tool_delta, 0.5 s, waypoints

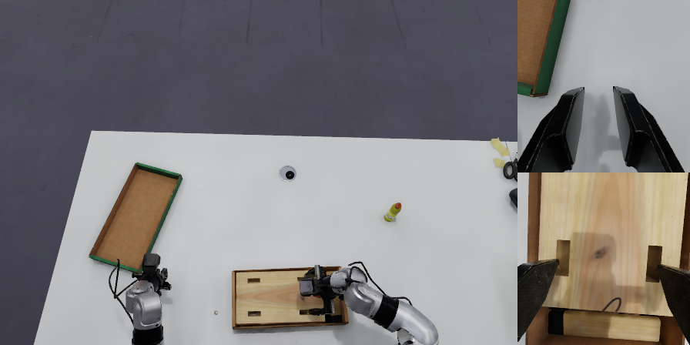R 112 1064 174, -46 89 -3, -4 1 100, 81. L -288 1068 237, 2 84 54, 100 1 -5, 24. Camera 1137, -2 89 45, 100 2 0

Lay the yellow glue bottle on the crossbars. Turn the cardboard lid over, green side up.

R468551465469509530475 L518452512500504527500
